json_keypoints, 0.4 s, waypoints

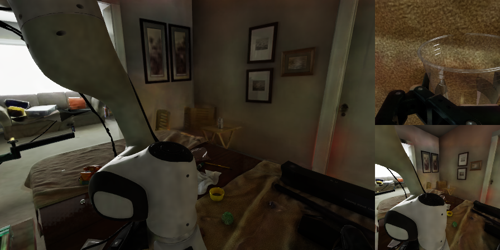R 352 -239 33, -1 2 -100, 85 53 0, 82. Camera 203 -467 487, 63 73 -26, 76 -65 -2
{"arm": {"points": [353.5, -241.6, 152.6, 308.8, -266.6, 32.6, 395.3, -212.1, 32.6]}}

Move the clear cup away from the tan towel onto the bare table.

{"arm": {"points": [329.9, -132.0, 155.8, 278.6, -131.5, 35.7, 381.5, -132.2, 35.8]}}
